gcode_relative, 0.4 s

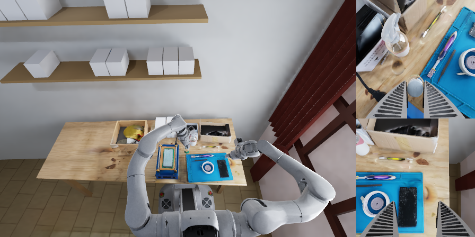R 471 -323 190, 34 2 -94, 5 -100 0, 82. L 598 -1 140, 12 -18 -98, -82 -57 0, 32. Camera -95 68 1306, 64 0 -76, -1 -100 -1

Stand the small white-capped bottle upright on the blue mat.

T1 G91 G1 X0.0 Y0.0 Z0.0 A0.0 B0.0 C0.0 S84.0
T2 G91 G1 X-50.4 Y-24.5 Z2.8 A-0.3 B-0.5 C-1.3 S27.2
